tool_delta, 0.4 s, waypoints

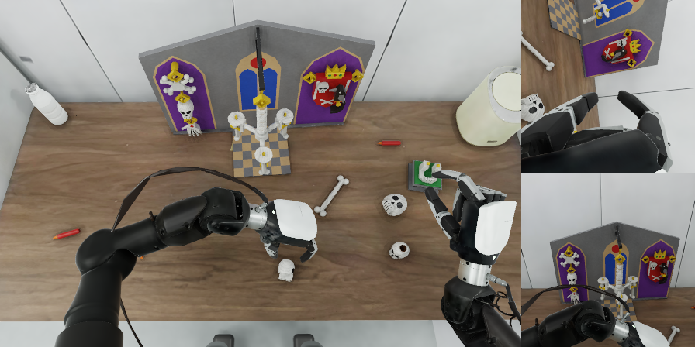R 320 600 249, -42 37 83, 11 -89 45, 24, tips -9 133 178, -5 177 172, -12 129 110, -34 125 105, -51 127 109. L 61 777 147, -11 87 -48, 99 7 -10, 48, tips 56 121 171, 51 191 164, 41 131 105, 62 128 97, 78 128 96. Camera 849, 0 91 41, 100 0 0

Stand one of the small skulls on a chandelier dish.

R500500500500501501505t500501500i500498500m500500500 L500501502500499500508t500501500i500499500
